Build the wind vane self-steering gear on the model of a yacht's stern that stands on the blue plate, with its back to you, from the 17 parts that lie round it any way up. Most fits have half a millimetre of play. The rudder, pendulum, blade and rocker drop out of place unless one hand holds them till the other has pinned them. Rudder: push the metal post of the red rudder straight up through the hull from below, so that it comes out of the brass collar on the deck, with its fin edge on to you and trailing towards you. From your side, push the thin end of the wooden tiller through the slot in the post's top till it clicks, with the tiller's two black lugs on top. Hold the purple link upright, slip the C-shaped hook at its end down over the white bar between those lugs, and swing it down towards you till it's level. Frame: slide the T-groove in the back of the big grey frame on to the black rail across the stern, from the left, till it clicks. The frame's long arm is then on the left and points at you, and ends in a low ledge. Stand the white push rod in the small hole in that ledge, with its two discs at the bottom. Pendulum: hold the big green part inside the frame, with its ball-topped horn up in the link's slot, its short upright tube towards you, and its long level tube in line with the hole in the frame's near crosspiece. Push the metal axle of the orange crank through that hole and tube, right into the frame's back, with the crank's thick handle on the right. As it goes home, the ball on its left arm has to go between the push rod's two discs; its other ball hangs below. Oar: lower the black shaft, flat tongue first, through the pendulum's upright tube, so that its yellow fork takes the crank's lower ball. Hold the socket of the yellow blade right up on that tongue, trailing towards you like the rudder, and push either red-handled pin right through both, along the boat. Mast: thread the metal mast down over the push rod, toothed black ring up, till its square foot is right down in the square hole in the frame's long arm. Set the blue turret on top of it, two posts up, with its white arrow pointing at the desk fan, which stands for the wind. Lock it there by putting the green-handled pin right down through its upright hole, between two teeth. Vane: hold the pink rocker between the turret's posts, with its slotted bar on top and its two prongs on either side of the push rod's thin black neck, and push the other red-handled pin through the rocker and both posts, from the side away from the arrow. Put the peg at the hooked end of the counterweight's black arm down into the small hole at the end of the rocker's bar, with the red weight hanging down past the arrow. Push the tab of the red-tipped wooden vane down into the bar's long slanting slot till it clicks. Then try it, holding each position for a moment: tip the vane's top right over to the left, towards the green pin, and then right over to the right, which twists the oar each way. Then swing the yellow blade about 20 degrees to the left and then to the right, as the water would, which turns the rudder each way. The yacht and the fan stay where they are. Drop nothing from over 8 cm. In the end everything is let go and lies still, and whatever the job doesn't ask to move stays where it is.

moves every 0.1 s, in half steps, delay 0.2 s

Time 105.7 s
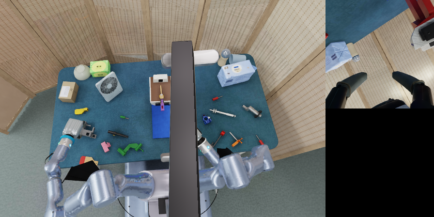C568 R532758343508537593416453526037e611730281 L383790332501600503515497599040e400722230

R535504504482510520500 L498526508
R543506505478510525500 L503506505
R549506508476512526500 L504498502
R548508506476514526500
R548506506476514526500e519482470
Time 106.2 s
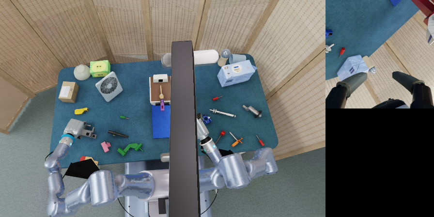C568 R540759344506552585428444540037e613729278 L380798333499600499518501598040e399726236

R548506506474512527500e520478471
R552506508476514526500
R551506507476514526500
R551504507476512526500
R554504507476512526500
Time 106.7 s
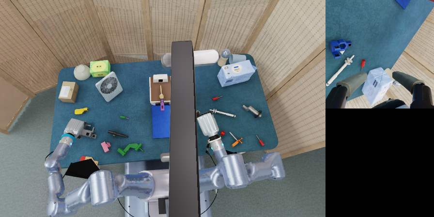C568 R552762345499571571448439560038e617724272 L381798333499600499518501598040e399726236

R555506509476514526500
R555508509475514524500
R556506508475512524500
R561506508475512524500
R564508508477512523500e518442487
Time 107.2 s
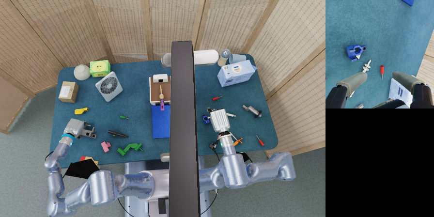C568 R566764347484584552474445580038e623714271 L380798333499600499518501598040e399726236

R559508509480510521500e515446486
R544506506487508513500
R536504506490506506500
R533504504491504508500
R531502505492504507500
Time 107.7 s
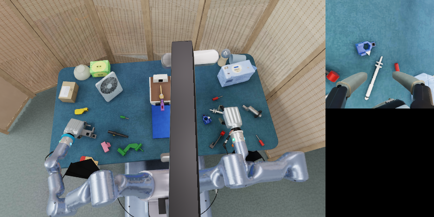C568 R578765349472587540490456589038e626703269 L380798333499600499518501598040e399725236

R524502504493502504500
R518502503495502503500
R516502504497502502500
R515502505496502505500
R516502504
